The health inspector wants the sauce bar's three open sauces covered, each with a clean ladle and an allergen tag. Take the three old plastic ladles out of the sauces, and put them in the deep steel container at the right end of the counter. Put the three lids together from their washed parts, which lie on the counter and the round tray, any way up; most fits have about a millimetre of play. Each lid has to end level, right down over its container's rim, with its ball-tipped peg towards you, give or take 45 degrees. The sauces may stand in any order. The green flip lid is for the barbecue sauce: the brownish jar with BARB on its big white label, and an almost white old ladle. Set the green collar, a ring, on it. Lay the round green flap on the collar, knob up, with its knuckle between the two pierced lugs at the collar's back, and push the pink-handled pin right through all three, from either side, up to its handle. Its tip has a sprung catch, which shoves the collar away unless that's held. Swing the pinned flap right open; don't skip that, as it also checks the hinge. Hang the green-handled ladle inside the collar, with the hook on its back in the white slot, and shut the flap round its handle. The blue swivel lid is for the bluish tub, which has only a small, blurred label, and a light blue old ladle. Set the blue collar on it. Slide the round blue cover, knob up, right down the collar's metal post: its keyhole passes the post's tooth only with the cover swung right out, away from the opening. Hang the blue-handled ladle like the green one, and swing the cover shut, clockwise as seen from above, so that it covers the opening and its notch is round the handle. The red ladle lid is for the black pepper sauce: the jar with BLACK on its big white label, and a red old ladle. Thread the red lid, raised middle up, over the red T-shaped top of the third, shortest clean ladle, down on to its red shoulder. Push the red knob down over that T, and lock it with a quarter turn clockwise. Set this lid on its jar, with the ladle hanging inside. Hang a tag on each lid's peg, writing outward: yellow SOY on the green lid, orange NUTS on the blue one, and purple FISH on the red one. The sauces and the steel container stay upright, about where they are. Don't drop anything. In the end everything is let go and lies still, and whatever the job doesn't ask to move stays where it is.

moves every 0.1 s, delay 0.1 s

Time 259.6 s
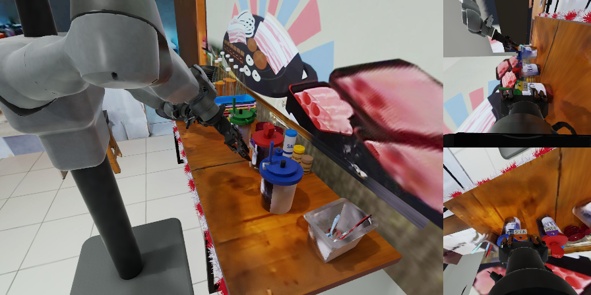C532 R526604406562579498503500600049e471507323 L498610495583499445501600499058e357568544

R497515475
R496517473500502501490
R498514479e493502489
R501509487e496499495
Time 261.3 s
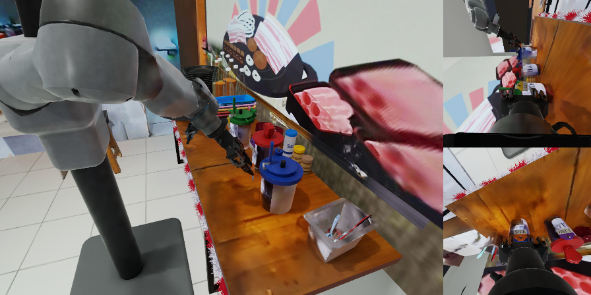C532 R528610395562579497505499600049e467508316 L498610495583499445501600499058e357568544

R505501501
R505501501
R504502501
R503503501
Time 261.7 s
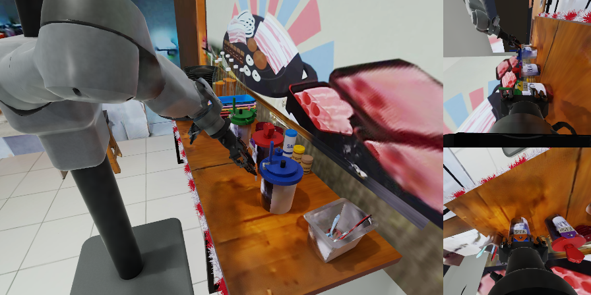C532 R531610395562579497505499600049e467509316 L498610495583499445501600499058e357568544

R502504501
R502505501
R501504501
R500503501
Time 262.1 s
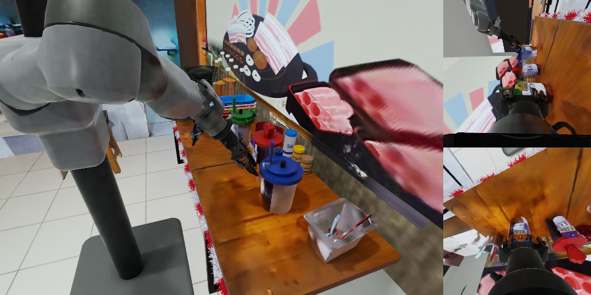C532 R532611395562579498505499600049e468509317 L498610495583499445501600499058e357568544

R499502501
hold
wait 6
R500500500500501500514
R500500500500501500512
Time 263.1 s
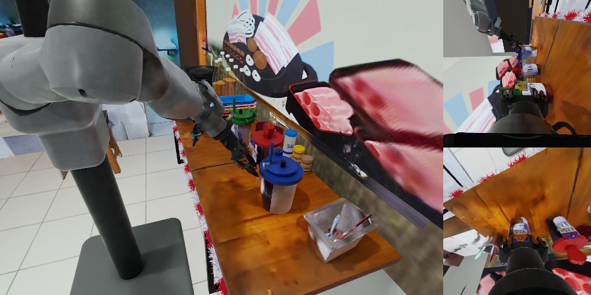C532 R532612395562579497505499600049e468509317 L498610495583499445501600499058e357568544

R499500500500500500510
hold
hold
hold
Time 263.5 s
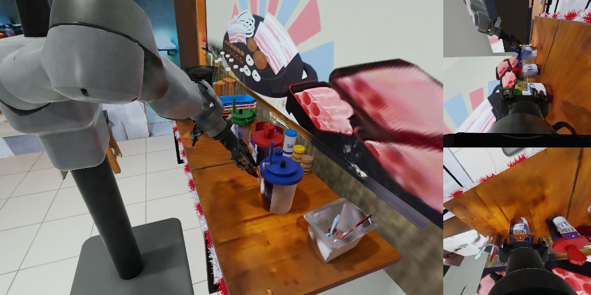C532 R532612395562579497506499600059e468509317 L498610495583499445501600499058e356567545

hold
R494491500 L492495509496498503505
R487482500 L483490518493496505505
R481474503503500497500 L470484530489494507513
R478471504505499494500 L462478537485492509510
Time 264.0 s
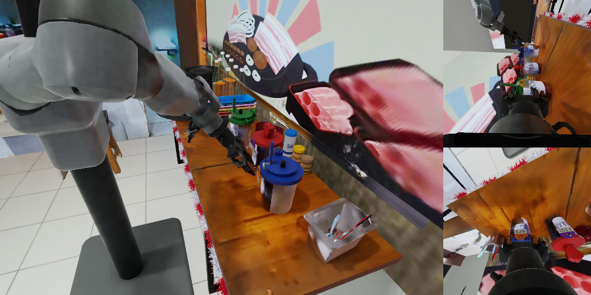C532 R528608395562578497506499600059e466508315 L494607501586499449496600491063e352560547

R478476505508499489505 L459477541485492510516
R481483504511499484505 L459477537485492510511
R477492499514500485508 L464482532488493509513
R475496495516502488505 L469486525489495508508
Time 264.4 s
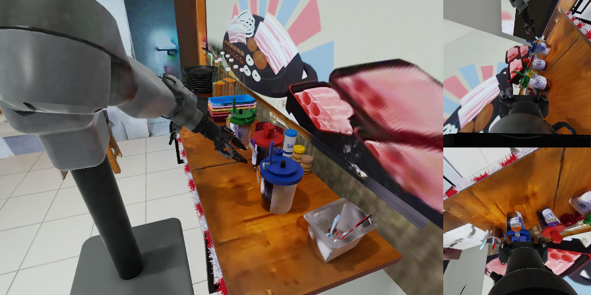C532 R522597397577564508503484599064e461510308 L478597518592500461486594468080e342537550

R478499484515508501508 L477490519492496506508
R481502477514512513506 L483494515494497505505
R493492476514514517507e458523464 L491498506497499503500
R498491476512514519500e462521471 L497501501
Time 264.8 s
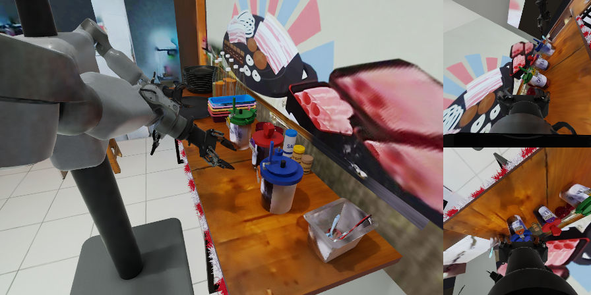C532 R511598390571569512519465591073e448518295 L469593527594504465481588457089e340521550

R503490473511514518506
R503491472510513518500
R504492464512514517508
R505491458514514514506
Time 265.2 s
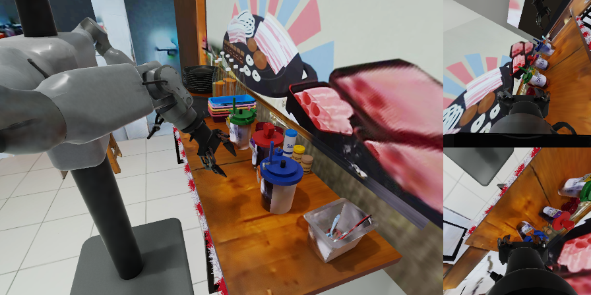C532 R510597381553584511543462582079e436525287 L469593526594504465480588457089e340520550

R506494457513511505508
R507495459511508497505
R502499469508506497505
R500499478506505497500
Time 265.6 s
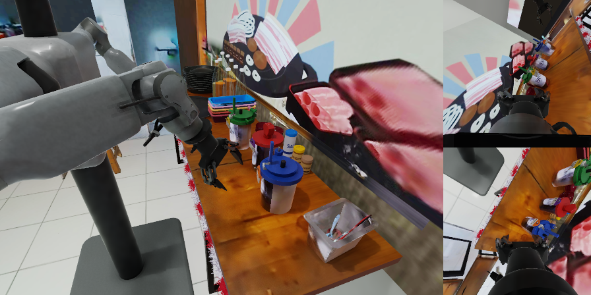C532 R511595364550585519555452569087e416538280 L469593526594504465480588457089e340521550

R501498490503502498500
R500499496
hold
hold
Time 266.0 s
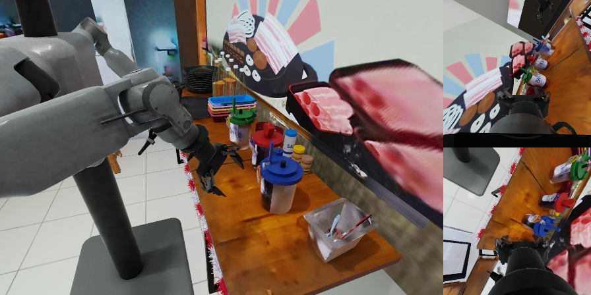C532 R511595362551583520555450567088e410542280 L469593526594504465480588457089e340521550

hold
hold
hold
hold
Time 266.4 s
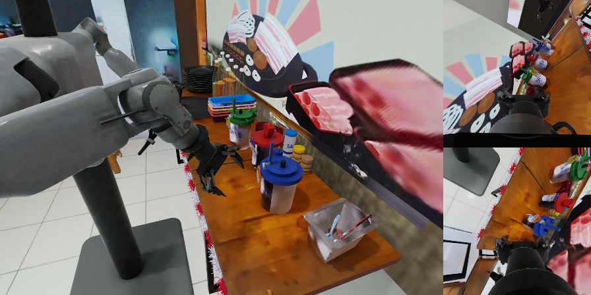C532 R511595362551583520555450567088e410542280 L469593526594504465480588457089e340521550

hold
hold
hold
hold
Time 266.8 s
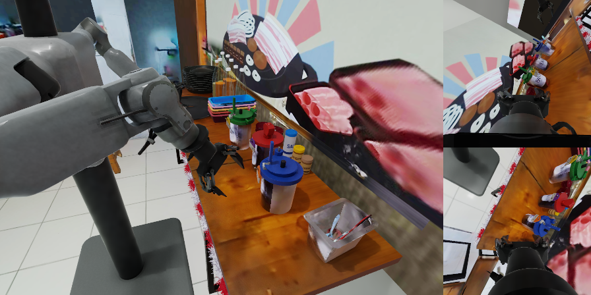C532 R512595362551583520555450566088e410542280 L469593526594504465480588457089e340521550

hold
hold
hold
hold
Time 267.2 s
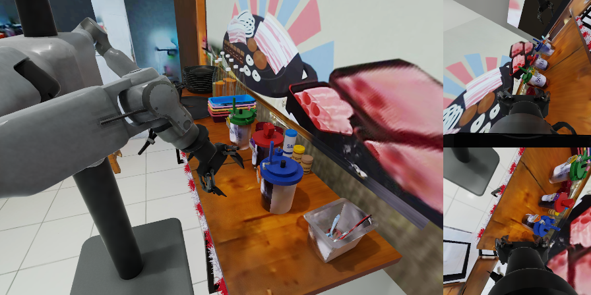C532 R512595362551583520555450566088e410542280 L469593526594504465480588457089e340521550

done
